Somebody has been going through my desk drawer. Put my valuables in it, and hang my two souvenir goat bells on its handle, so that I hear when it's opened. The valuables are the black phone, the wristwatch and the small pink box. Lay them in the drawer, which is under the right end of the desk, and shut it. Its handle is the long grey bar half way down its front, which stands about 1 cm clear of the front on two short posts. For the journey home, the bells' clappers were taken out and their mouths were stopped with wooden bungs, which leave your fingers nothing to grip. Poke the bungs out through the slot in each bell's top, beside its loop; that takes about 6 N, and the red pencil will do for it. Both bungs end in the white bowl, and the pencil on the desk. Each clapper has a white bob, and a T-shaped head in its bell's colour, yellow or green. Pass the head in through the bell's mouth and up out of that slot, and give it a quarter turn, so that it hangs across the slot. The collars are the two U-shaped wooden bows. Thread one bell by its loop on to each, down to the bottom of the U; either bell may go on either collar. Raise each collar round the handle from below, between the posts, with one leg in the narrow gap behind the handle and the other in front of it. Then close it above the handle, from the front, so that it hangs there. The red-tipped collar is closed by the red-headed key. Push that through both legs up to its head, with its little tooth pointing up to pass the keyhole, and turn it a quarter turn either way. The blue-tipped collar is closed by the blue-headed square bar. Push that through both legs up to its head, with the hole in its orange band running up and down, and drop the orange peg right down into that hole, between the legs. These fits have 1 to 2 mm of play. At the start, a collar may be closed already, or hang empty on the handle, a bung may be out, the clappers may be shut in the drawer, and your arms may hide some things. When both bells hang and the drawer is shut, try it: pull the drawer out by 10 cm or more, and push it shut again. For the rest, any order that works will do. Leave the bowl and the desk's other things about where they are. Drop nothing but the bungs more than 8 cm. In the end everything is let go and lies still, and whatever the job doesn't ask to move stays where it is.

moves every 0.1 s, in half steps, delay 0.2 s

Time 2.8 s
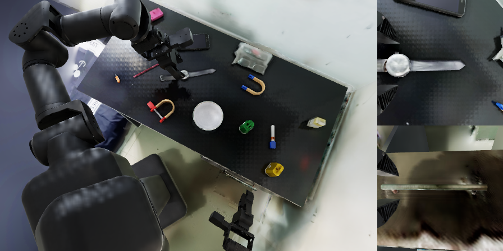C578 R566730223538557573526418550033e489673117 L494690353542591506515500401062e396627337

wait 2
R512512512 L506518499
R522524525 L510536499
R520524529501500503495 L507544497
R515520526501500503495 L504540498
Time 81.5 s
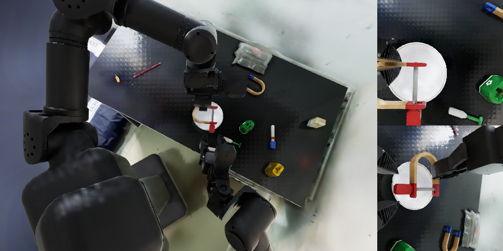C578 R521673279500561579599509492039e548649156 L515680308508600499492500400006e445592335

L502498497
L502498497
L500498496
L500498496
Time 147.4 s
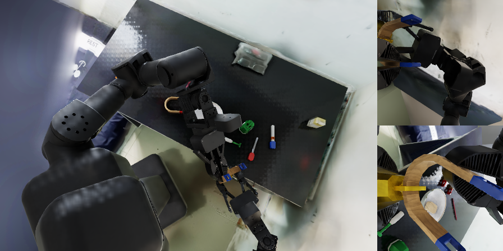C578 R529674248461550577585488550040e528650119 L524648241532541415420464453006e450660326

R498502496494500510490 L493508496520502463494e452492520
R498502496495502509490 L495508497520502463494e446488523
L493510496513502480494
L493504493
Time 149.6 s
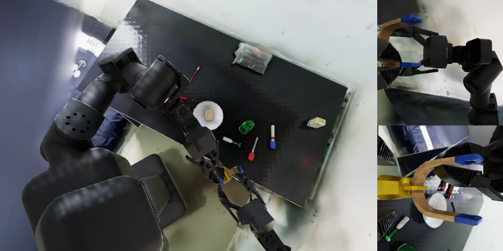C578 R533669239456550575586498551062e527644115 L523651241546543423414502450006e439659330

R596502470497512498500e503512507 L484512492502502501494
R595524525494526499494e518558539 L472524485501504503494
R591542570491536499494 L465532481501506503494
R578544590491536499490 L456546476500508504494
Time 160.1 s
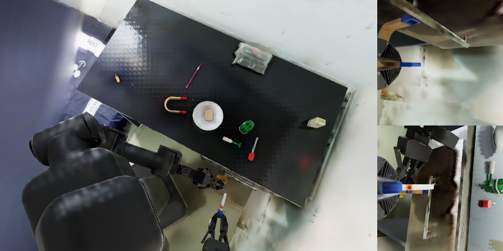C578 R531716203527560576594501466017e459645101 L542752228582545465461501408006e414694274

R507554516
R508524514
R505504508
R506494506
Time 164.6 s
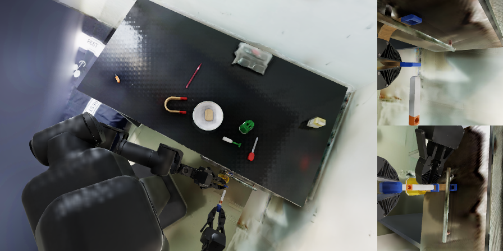C578 R532731206531562572592500461017e462654104 L543743229582546466461502408006e413693276

L501492498
Le506500513
Le506500513
hold
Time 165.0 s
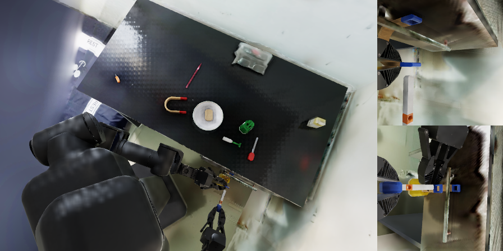C578 R532731206531562572592500461017e462654104 L543741229582546466461502408006e413693276

hold
hold
hold
hold
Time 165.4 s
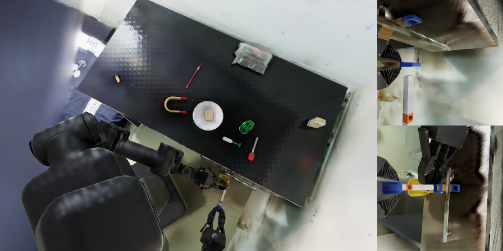C578 R532731206531562572592500461017e462655104 L543741229582546466461502408006e414693278

R502500504
R506500506
R506498509
R505498510
R503498507
R501496506
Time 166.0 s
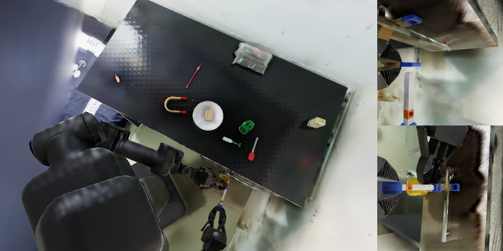C578 R533731207531562572592499461017e463656105 L543741229582546466461502408006e414693278

R501498503
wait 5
R500496504
R501496506
R502496508
R503496511
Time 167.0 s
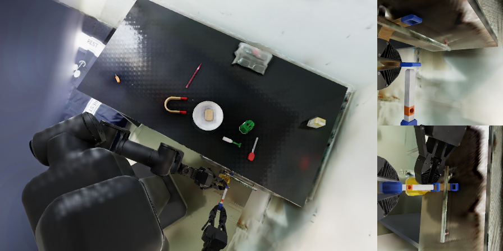C578 R534731208531562572592500461017e464656105 L543741229582546466461502408006e414693278

R504496512
R506498513
R506498513
R504498512
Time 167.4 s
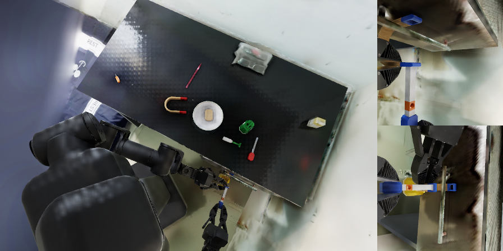C578 R535731210531562572592500461017e465658106 L543741229582546466461502408006e414693278

R502498508
R502498508
R504498509
R506498513
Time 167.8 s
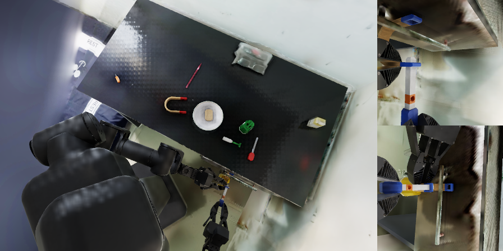C578 R535731212531562572592500461017e466660107 L543741229582546466461502408006e414693278

R504498509
R504498509
R504500509
R504498512
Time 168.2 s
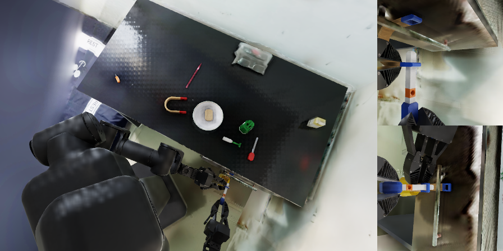C578 R536731213531562572592500461017e467661107 L543741229582546466461502408006e414693278

R502498508
R504498509
R504498512
R504498512
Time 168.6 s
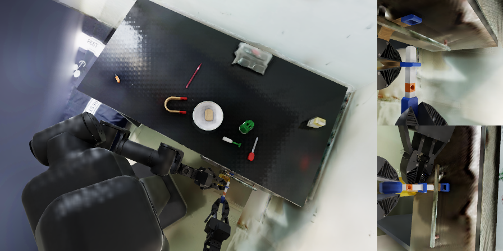C578 R537731215531562572592500461017e468663108 L543741229582546466461502408006e414693278

R503498507
R502498508
R503500511
R504498512
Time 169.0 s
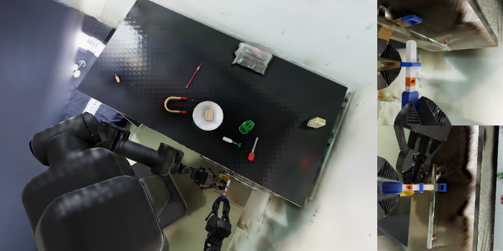C578 R538731217531562572592500461017e469664109 L543741229582546466461502408006e414693278

R504498509
R504500509
R504500509
R504500512
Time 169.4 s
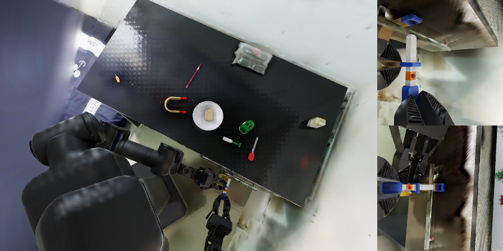C578 R539730219531562572592499461017e471666110 L543741229582546466461502408006e414693278

R502500508
R503500507
R504500509
R504500512
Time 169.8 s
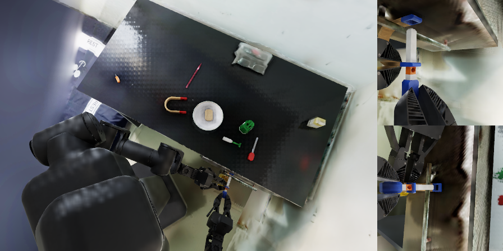C578 R539730221531562572592499461018e472667111 L543741229582546466461502408006e414693278

R502500508
R503500507
R504500509
R504500512
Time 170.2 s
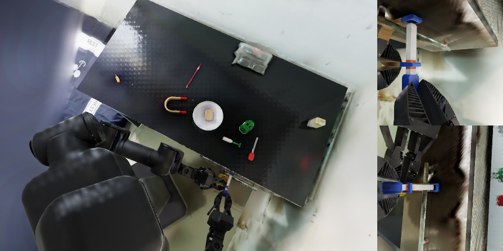C578 R540730222531562572592499461018e473669112 L543741229582546466461502408006e414693278

R504500509
R503500507
R501500506
R501500506
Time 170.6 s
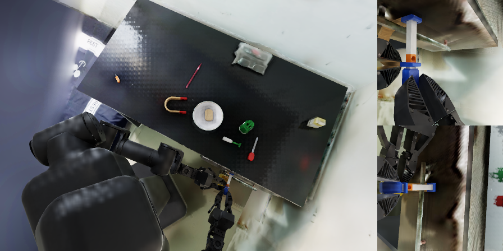C578 R541730224531562572592499461018e474670114 L543741229582546466461502408006e414693278

hold
hold
hold
hold
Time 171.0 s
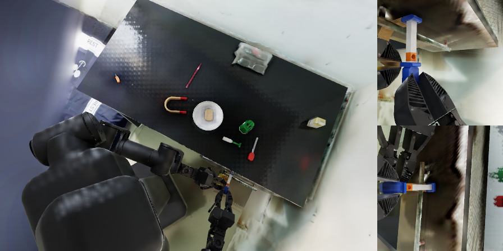C578 R541730225531562572592500461018e474671114 L543741229582546466461502408006e414693278

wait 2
R500504500 L498506499
R500506500 L498512499
R500508500 L498512499502500501514
R502508501 L500508500
R502504501 L500504500500498500505
L500506504e506498513
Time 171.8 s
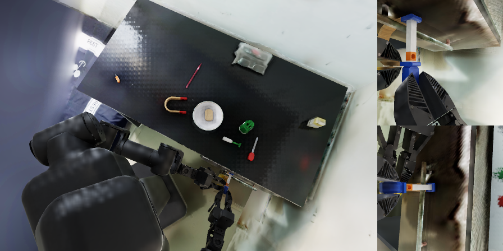C578 R541732225531562572592500461018e474671114 L543743229582546466461502408011e414693278

L500506504e506498513
L500506504
L500504504
L500504504
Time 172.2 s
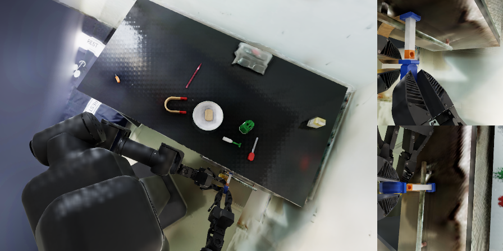C578 R541732225531562572592500461018e474671115 L543743228583545466461502408013e414693279

L488498509
L476492513
L460484520
L451478522
L437468522
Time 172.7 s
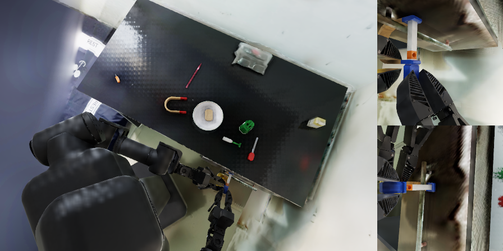C578 R541732225531562572592500461018e474671115 L540741230583545466461502408013e411692281

L426458525497500501500
L422452525
L423448526497502501500
L427432519497506501500
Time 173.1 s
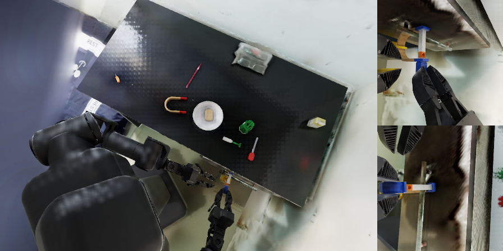C578 R541732225531562572592500461018e474671115 L527733234582545465461501408013e399687287

L430422518500508500500
L433410510502514497500
L429410505501518494500
L412426502502530492505
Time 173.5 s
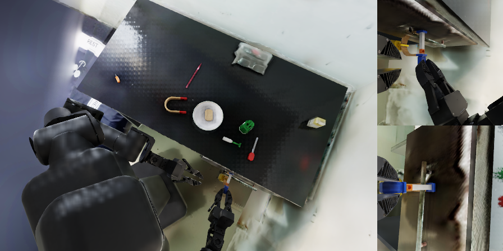C578 R541732225531562572592500461018e474671115 L512718236580544460455500411013e386676298

L392448500504542490505
L399474523507538497500
L409492541509530505500
L421494548509524508500
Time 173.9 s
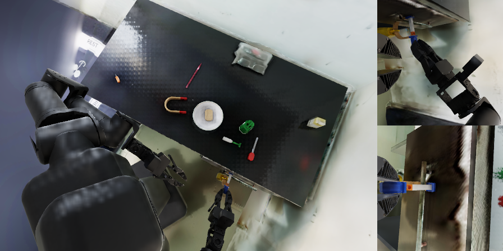C578 R541732225531562572592500461018e474671115 L493704237571540442436504424017e382654318

L427496549511522509500
L432496550513522510500
L434498551512522512500
L425490573517522515500
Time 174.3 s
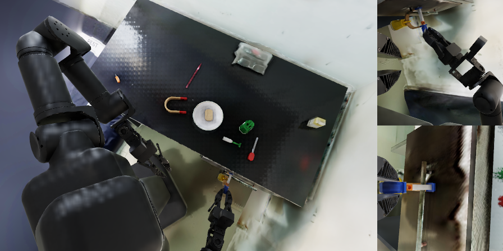C578 R541732225531562572592500461018e474671115 L477700246558546433423504436017e400619338

L416484594522522518500
L417478604527522521505
L417476604530522521505
L422474607533518523500
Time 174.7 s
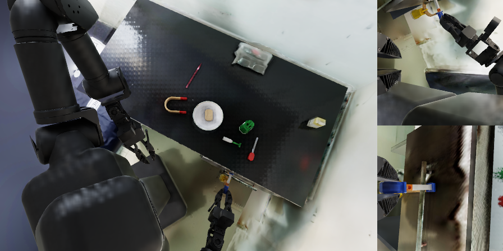C578 R541732225531562572592500461018e474671115 L460697260540559430413500451018e420588336

L423474610536516525500
L428476613539514524500
L429480616541512525500
L436486620542506523500
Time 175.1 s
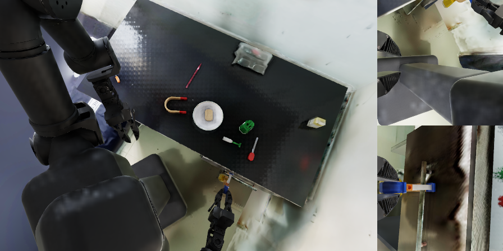C578 R541732225531562572592500461018e474671115 L443691281518579442408494462022e429564319

L442492622543504522500
L446496626545502518500
L454498629546500517500e479476461
L466502632547496512505e466482475
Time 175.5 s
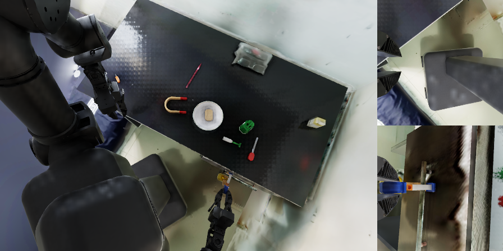C578 R541732225531562572592500461018e474671115 L430689305501595467407489464022e434554305

L481502631545496507505
L483502631545496504500
L486502634546496502500e475502510
L492502577527498502500e471502508
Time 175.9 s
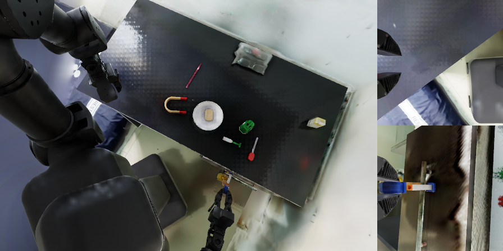C578 R541732225531562572592500461018e474671115 L423689332494600500409494458026e431551300

L506500520507500500500
L506500501
L503500502
L502500504
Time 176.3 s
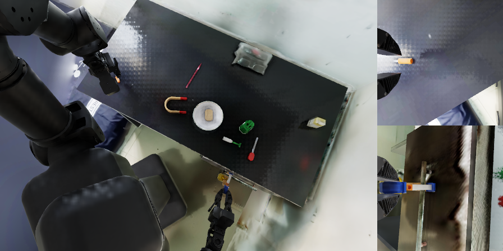C578 R541732225531562572592500461018e474671115 L421689345492598515410499456026e428551301

L502498504
L504498505
L504498505
L504498505
L502498504
L502498504
L502500504
L502500504
L502500504
L502500504
L502500504
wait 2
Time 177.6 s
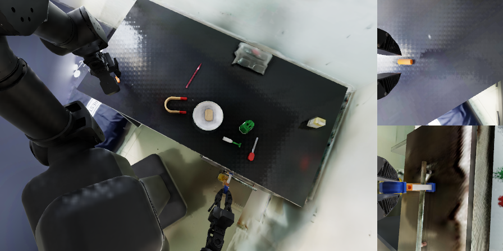C578 R541732225531562572592500461018e474671115 L421689345492598515410499457026e428551302

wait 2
L502518501
L502534504
L501526498e480514525
L500522500e476512520
L504524500
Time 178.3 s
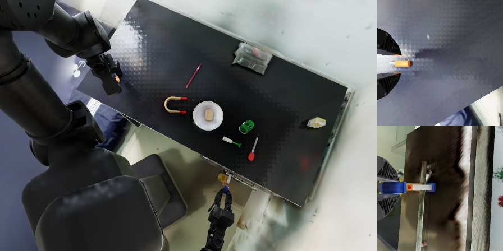C578 R541732225531562572592500461018e474671115 L421693346492598516410499457026e428553305

L503522499
L501518498
L500516500
L498514499
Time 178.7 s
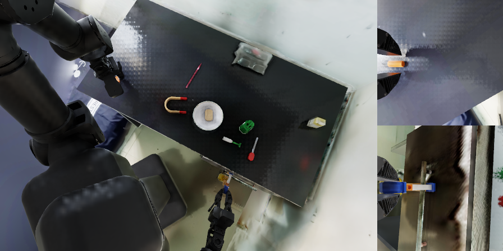C578 R541732225531562572592500461018e474671115 L422698346492598516410500457026e425556309

L500510500
L499510502e489506510
L499512502e488508512
L500508500
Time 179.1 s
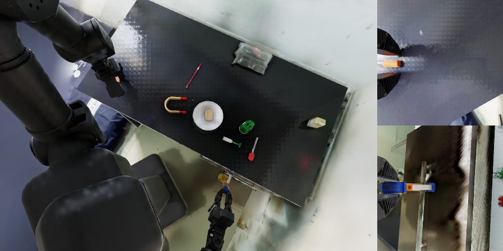C578 R541732225531562572592500461018e474671115 L422700347492598516410500457026e425557312

L500504500500502500494
L500502500500502500494
L500500500500500500495
L501498498
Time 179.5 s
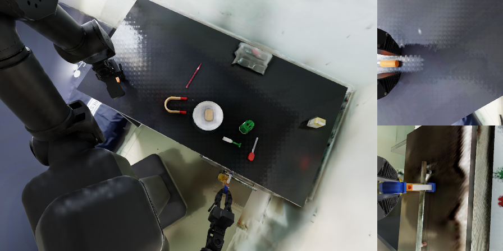C578 R541732225531562572592500461018e474671115 L421702347492598516410500457025e424558313

hold
hold
hold
L501498498498500499494
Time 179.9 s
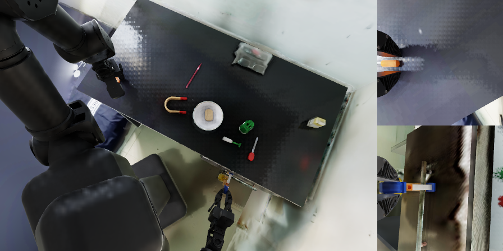C578 R541732225531562572592500461018e474671115 L421701347492598516410499457021e424558313

L501500498498500499494
hold
hold
hold
hold
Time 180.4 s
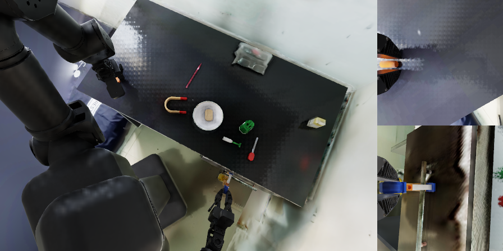C578 R541732225531562572592500461018e474671115 L422701346493599515410500457016e424558313

hold
L497500501502500501484
L499500502502500501484
L501500498500500500490
L501500498498500499490
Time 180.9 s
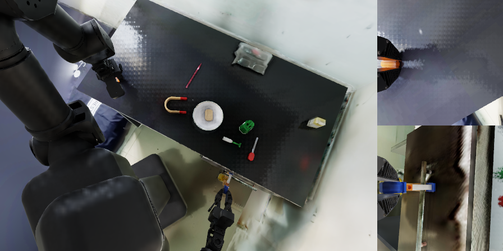C578 R541732225531562572592500461018e474671115 L421701347492598516410500457010e424558313

L501500498498500499490
hold
hold
hold
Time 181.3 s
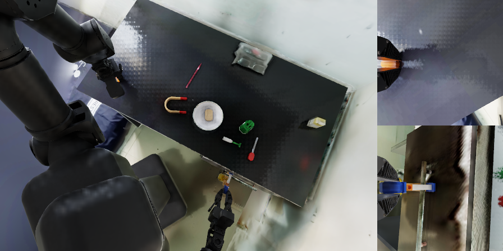C578 R541732225531562572592500461018e474671115 L421701347492598516410500457010e424558312

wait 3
L501472498
L501442498
L503436480496500500490
L505444458487498499490
L509458416473498498490e458478451
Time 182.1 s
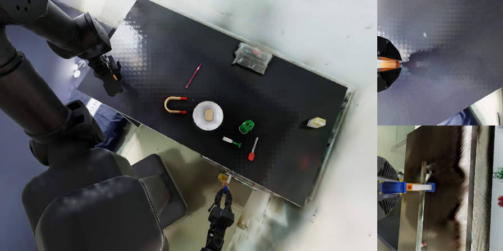C578 R541732225531562572592500461018e474671115 L422694345492599514410499457010e423554307

L513466391463496496490e447486460
L524470376458498493490
L524472381460500492490
L531474381460506489490e459504494
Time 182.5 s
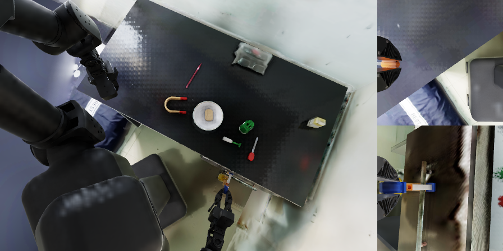C578 R541732225531562572592500461018e474671115 L423686326493599491410490457010e416550298

L541476380457508486490e454510507
L558484386459508479490
L565492390460510478490
L575506393461508476490
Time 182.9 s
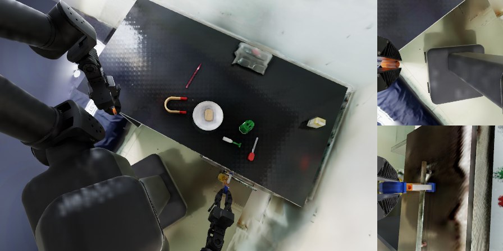C578 R541732225531562572592500461018e474671115 L431681301501592461407486465010e410551298

L583518399462504474490
L586528405466500475490e477586603
L588534411470496477490
L590536410473490479490
